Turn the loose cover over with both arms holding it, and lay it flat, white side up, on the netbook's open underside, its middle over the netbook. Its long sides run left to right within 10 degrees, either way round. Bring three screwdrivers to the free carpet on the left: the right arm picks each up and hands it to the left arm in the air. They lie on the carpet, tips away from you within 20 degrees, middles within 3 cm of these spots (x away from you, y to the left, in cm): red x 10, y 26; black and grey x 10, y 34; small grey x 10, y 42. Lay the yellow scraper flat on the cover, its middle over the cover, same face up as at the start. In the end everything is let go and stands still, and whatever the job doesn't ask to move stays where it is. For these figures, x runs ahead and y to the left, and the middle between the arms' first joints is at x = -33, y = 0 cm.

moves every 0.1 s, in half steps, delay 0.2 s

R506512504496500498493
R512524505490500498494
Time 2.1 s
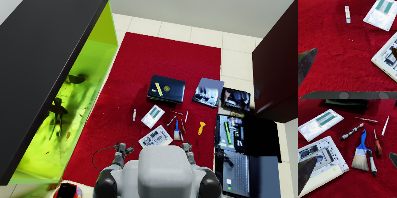C564 R561833325486561578599501516102e590755185 L459836323513561578599499485102e431754183

R527548515482498497480
R537568520474498493483
R551586530467498489467
R554596534464498492476e547564600
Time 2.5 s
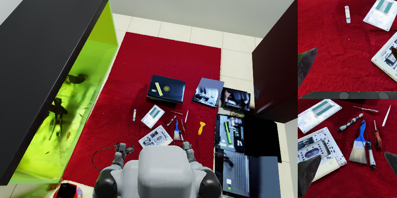C564 R565844326487572568599501517083e593760192 L459836323513561578599499485102e431754183

R552590534466498492470e563550609
R547580532470496491481
R531556523480496495483
R529538513486496491491e582480586
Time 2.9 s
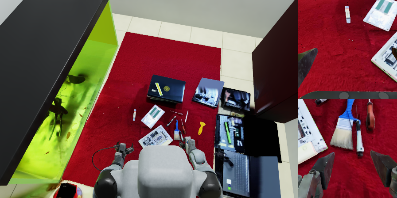C564 R574862332490587548599502517046e604768210 L459836323513561578599499485102e431754183

R504520502492498498495e540488546
R504504504
hold
hold
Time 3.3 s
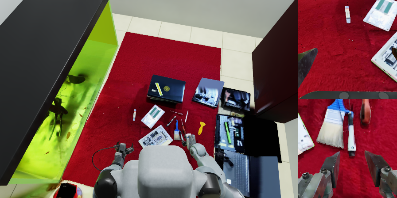C564 R577866333492590542598500519038e617767223 L459836323513561578599499485102e431754183

hold
R500514510
R499526518
R500544536500502500493
R498558548500504500493e501522568
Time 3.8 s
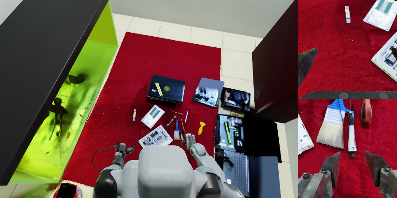C564 R577869335492590542598500519038e617768226 L459836323513561578599499485102e431754183

R498554544500504500493e507514570
R503546532
R501530516
R498518508
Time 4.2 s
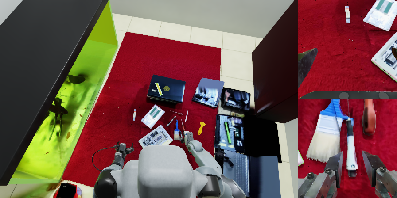C564 R577879343493590543598500518030e617771235 L459836323513561578599499485102e431754183

R498508506500500500470e513494521
R498502504500500500470e515492517
R504500502500498498482
R502500502500500500491
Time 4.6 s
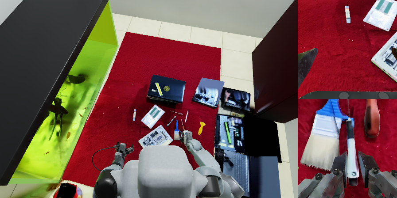C564 R577881344492590542598500518009e617772239 L459836323513561578599499485102e431754183

R502500502500500500491
R502500502500500500491
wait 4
R498488500 L504502506498500496500
R498478500 L510506510494500494500
R478458503500502504491 L519510523489502488491
R460446504500502510491e524480509 L530512533485502483491e476542545
